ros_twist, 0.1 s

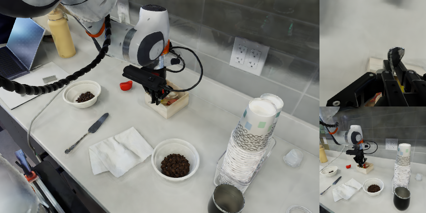R 532 124 103, 2 0 -100, -16 99 0, 15. Camera 76 -346 695, 51 51 -69, 70 -71 0

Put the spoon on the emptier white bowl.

twist: {linear: {x: -0.014, y: 0.000, z: 0.111}, angular: {x: 0.00, y: 0.00, z: 0.00}}
gripper: {position: 0.000}
